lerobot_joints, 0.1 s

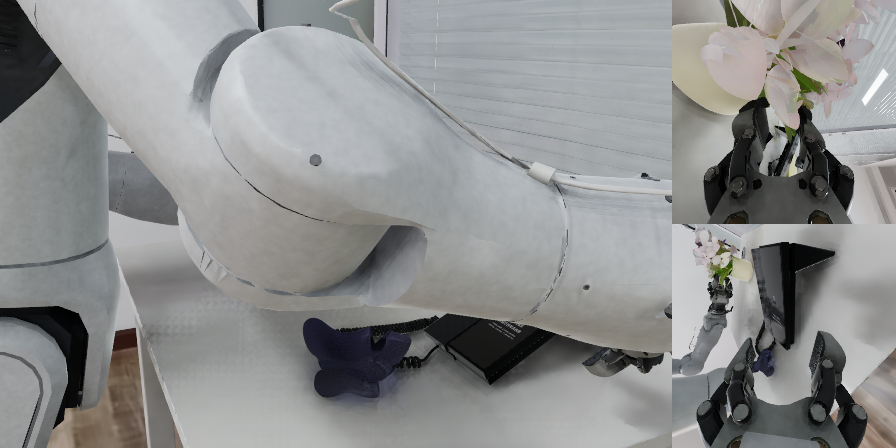R joints -51 -44 60 -54 15 -35 72, 473 -285 101, 26 84 -48, 34 -54 -77, 73. L joints 97 -88 -88 -89 9 -17 -10, 469 195 106, 97 -24 -5, 0 -19 98, 31. Camera 9 -720 379, 39 87 -29, 91 -41 0
{"right_j1.pos": -51.1, "right_j2.pos": -44.2, "right_j3.pos": 60.2, "right_j4.pos": -54.3, "right_j5.pos": 15.4, "right_j6.pos": -35.2, "right_j7.pos": 71.8, "right_grip.pos": 61, "left_j1.pos": 97.2, "left_j2.pos": -88.2, "left_j3.pos": -88.4, "left_j4.pos": -89.2, "left_j5.pos": 9.1, "left_j6.pos": -16.9, "left_j7.pos": -10.0, "left_grip.pos": 26}

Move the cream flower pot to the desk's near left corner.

{"right_j1.pos": -51.1, "right_j2.pos": -44.2, "right_j3.pos": 60.2, "right_j4.pos": -54.3, "right_j5.pos": 15.4, "right_j6.pos": -35.2, "right_j7.pos": 71.8, "right_grip.pos": 62, "left_j1.pos": 97.1, "left_j2.pos": -88.3, "left_j3.pos": -88.5, "left_j4.pos": -89.2, "left_j5.pos": 8.6, "left_j6.pos": -17.2, "left_j7.pos": -10.2, "left_grip.pos": 14}
